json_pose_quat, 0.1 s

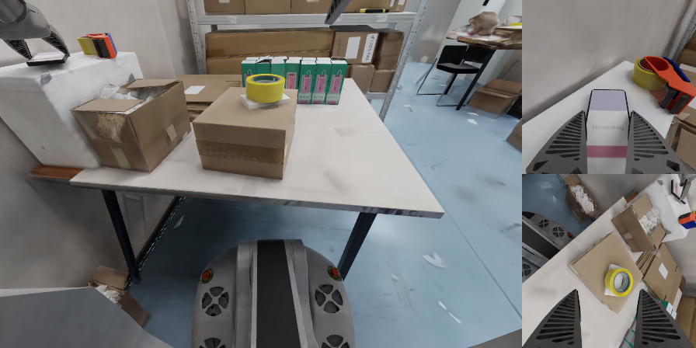R 268 -79 1171, 35 41 -84, 70 48 53, 99. L 454 623 1066, 70 41 -59, 51 -86 0, 75. Base. Camera -233 27 1162, 78 0 -63, -2 -100 -2
{"right": {"position": [0.268, -0.079, 1.171], "rotation": [0.068, 0.429, 0.859, 0.273], "gripper": 0.099}, "left": {"position": [0.454, 0.623, 1.066], "rotation": [0.118, -0.860, -0.236, -0.438], "gripper": 0.075}, "base": [0.000, 0.000, 0.000]}

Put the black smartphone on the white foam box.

{"right": {"position": [0.269, -0.079, 1.171], "gripper": 0.100}, "left": {"position": [0.454, 0.627, 1.067], "gripper": 0.035}}
